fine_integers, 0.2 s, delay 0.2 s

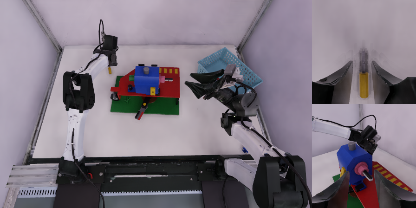R 294 -158 305, 52 80 29, 84 -54 -1, 39. L 612 248 35, 67 30 -68, 23 -95 -20, 27. Camera -89 -10 837, 47 -2 -88, -2 -100 1
29427,-15769,30461,-13350,-7159,-17941,3910,61246,24778,3453,-26479,-2029,-10835,2685

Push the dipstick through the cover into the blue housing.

29435,-15769,30475,-13345,-7151,-17944,3922,61359,24714,2647,-26597,-2042,-10780,2558
